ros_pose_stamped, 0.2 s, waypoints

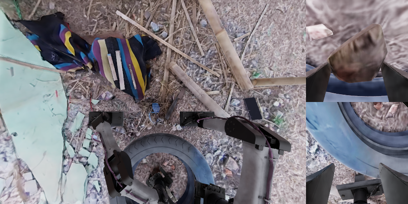R -297 -237 300, -33 7 -94, 24 97 -1, 73. L -351 -25 79, -8 -11 -99, -67 74 -2, 80. Camera 53 3 854, 7 -1 -100, 0 -100 1
right_pose: {position: {x: -0.2969, y: -0.2374, z: 0.3003}, orientation: {x: -0.121, y: -0.978, z: -0.016, w: 0.170}}
right_gripper: {position: 0.0729}
left_pose: {position: {x: -0.3506, y: -0.0255, z: 0.0794}, orientation: {x: 0.357, y: -0.931, z: 0.035, w: 0.058}}
left_gripper: {position: 0.0801}

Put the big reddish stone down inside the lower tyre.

right_pose: {position: {x: -0.2971, y: -0.2372, z: 0.3005}, orientation: {x: -0.121, y: -0.978, z: -0.016, w: 0.170}}
right_gripper: {position: 0.0726}
left_pose: {position: {x: -0.3456, y: -0.0177, z: 0.0427}, orientation: {x: 0.358, y: -0.933, z: 0.015, w: 0.035}}
left_gripper: {position: 0.0612}
